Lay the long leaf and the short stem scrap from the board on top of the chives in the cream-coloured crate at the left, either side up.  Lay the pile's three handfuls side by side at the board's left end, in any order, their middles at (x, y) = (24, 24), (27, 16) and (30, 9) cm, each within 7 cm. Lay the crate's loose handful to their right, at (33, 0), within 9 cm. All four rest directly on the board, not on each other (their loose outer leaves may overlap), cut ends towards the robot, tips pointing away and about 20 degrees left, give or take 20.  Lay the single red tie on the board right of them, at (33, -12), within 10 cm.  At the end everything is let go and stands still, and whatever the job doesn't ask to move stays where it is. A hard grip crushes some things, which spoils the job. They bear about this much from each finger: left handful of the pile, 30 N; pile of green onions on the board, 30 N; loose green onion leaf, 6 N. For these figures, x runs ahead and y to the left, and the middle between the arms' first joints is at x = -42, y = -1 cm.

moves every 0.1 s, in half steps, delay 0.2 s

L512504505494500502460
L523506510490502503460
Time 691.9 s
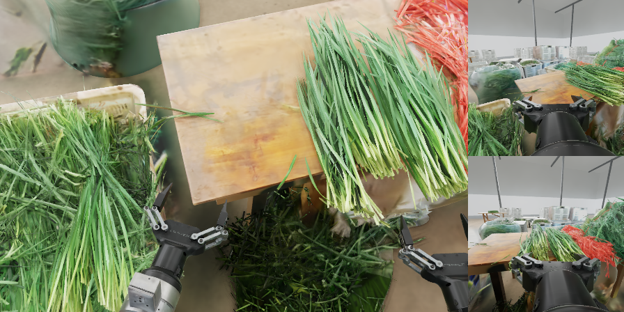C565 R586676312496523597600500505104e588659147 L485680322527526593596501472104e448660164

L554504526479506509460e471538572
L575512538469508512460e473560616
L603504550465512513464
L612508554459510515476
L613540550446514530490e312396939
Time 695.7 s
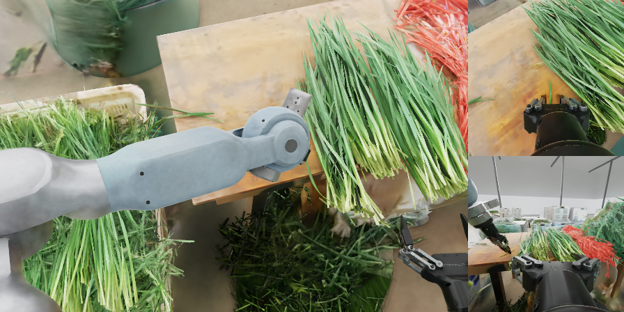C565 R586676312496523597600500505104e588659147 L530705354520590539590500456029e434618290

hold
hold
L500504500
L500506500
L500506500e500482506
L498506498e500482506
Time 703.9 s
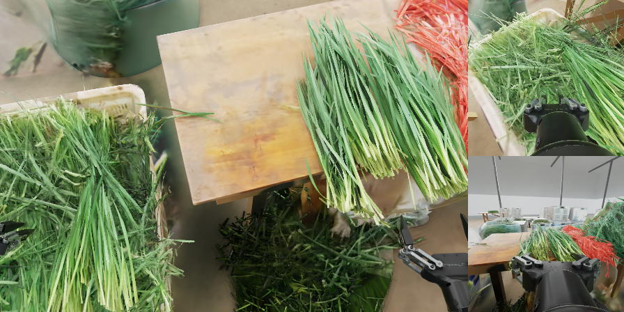C565 R586676312496523597600500505104e588659147 L387726315523587543587501451027e384593224

L557380546502520500500
L562380551504522500500
L576398558502526502500
L586414562502530504500
L605446572502536502500
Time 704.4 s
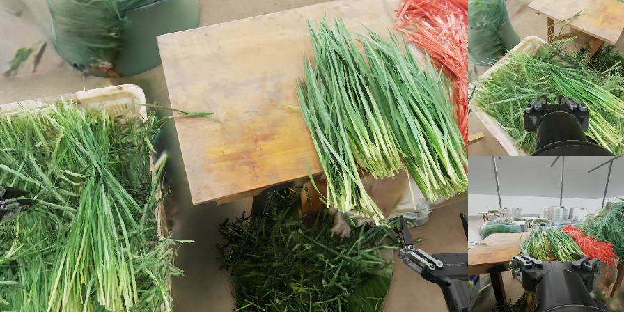C565 R586676312496523597600500505104e588659147 L400699324529588537577502436027e384591217

L609468574500536502500
L609488574498536504500
L605492576500536506500
L605496576500536506500e536536611
L605494576498536504500e546538612
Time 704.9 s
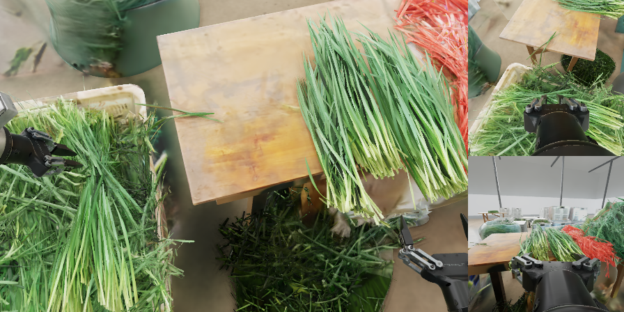C565 R586676312496523597600500505104e588659147 L426690340536590526553503415027e387595236

L607498574498534502500
L603500574498534504500
L603496576498534504500
L601498576498534506500
L593508573500536506500
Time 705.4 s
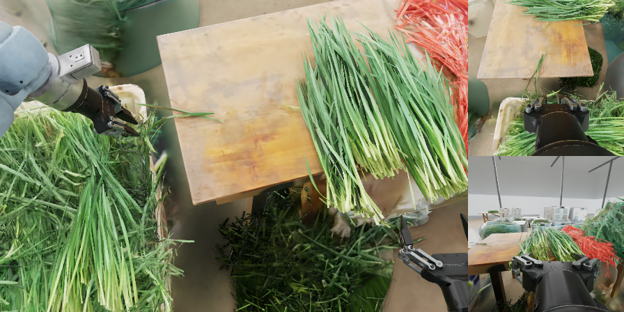C565 R586676312496523597600500505104e588659147 L453690358539591511522503402027e401601264

L589514571498540506500
L558536552498536506500
L535548539500532506500
L505546518498520506500
L501534510498512504500
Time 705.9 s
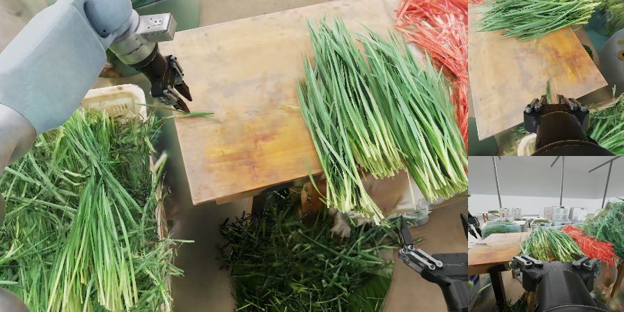C565 R586676312496523597600500505104e588659147 L476694373537593497486502401027e427604289

L493514508
L494506502
hold
hold
hold
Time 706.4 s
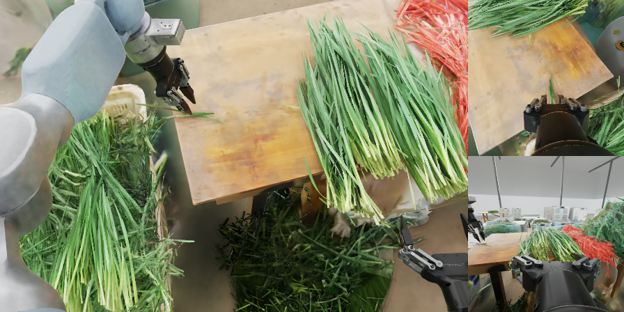C565 R586676312496523597600500505104e588659147 L477699375534594493478501403027e437607294

L498508498
L498512496
L498512496
L500512496
L498514496
L498514496
L498512498e508494505
L500512500e510494505
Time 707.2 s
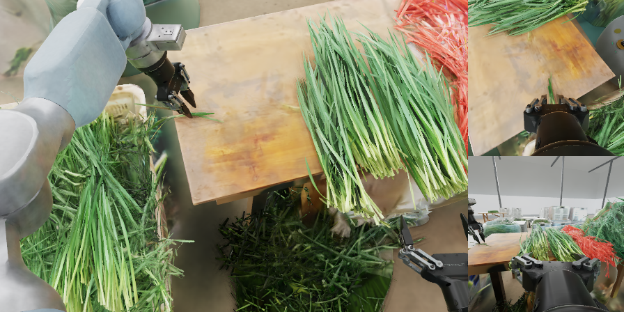C565 R586676312496523597600500505104e588659147 L477702374534594493478501403027e437608293

L496512502
L502510504
L502514502
L502516500
L500500500
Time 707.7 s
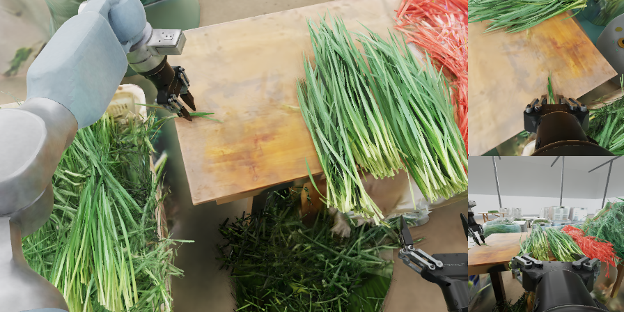C565 R586676312496523597600500505104e588659147 L477705374534594493478501403027e438608294

L500500500
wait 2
L500504500
L500506500
L500506500
L500506498
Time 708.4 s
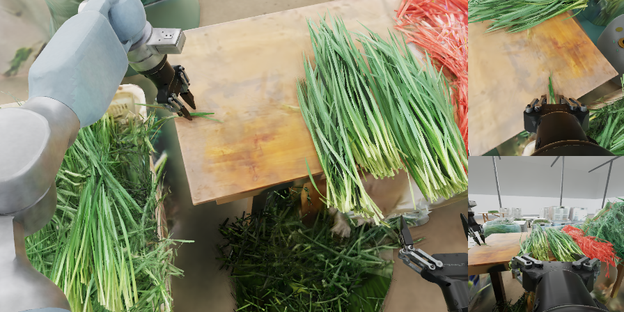C565 R586676312496523597600500505104e588659147 L477705374534594493478501403028e439608294

L500506498
L500506498
L500506498
L500506498
L500506498
L500506498
L500506498500500500480
L502506498500500500480
L502506498500500500485
L500504498
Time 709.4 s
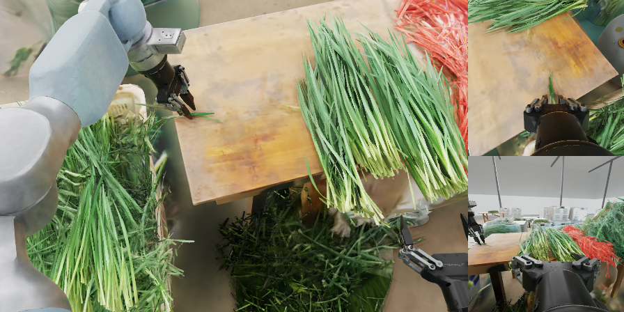C565 R586676312496523597600500505104e588659147 L477705374534594493478501403017e439608294

L500504498
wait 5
L498490498500496500500
L494474496500492500500
L479442482500478498500
L468412478504464496500
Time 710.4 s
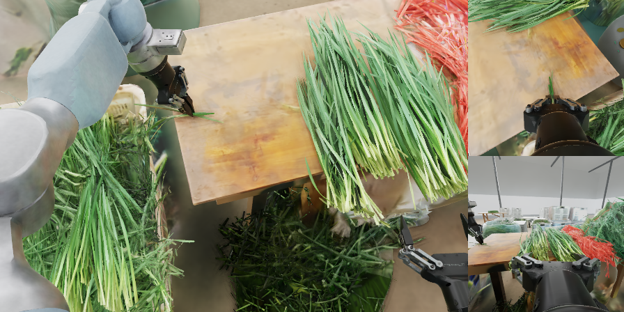C565 R586676312496523597600500505104e588659147 L476705374534594493480500402008e435608292

L439432451504452496500
L427466429504446494500
L412496411502446494500
L414502410502446494500
L416502412500444496500
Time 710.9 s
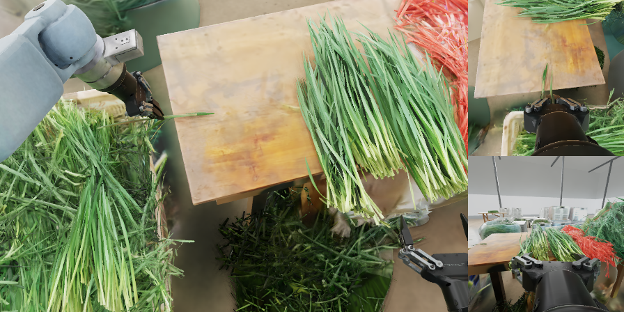C565 R586676312496523597600500505104e588659147 L459694364535593510522503402008e407600273

L412502413500444496500
L412502415502444496500
L408504415502442496500
L410510415502444496500
L408518417502444496500
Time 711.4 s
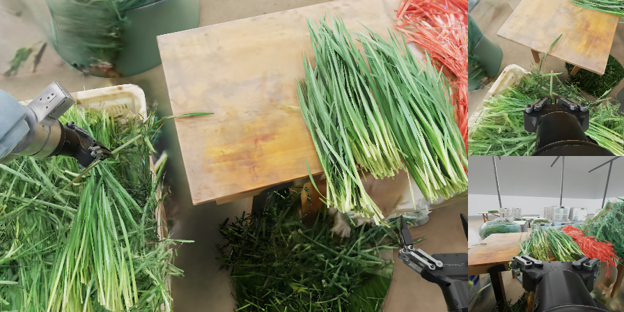C565 R586676312496523597600500505104e588659147 L434696343527592529569503428008e388598240

L411536421502446496500
L413552424500448498500
L423574428498456498500
L428586437500460498500
L434594441500464498500
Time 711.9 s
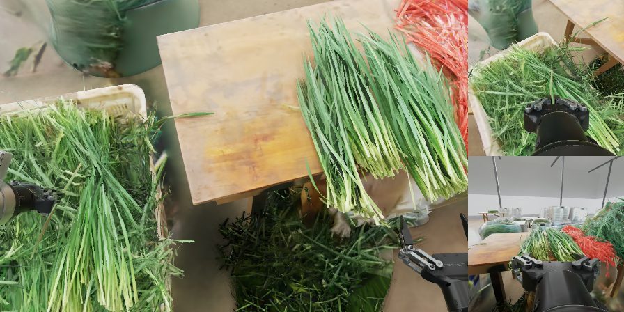C565 R586676312496523597600500505104e588659147 L411705324512591541595502469008e384591219

L436594447500466498500
L456582465500478500500
L474570478498488500500
L488546495500494498500
L492530501
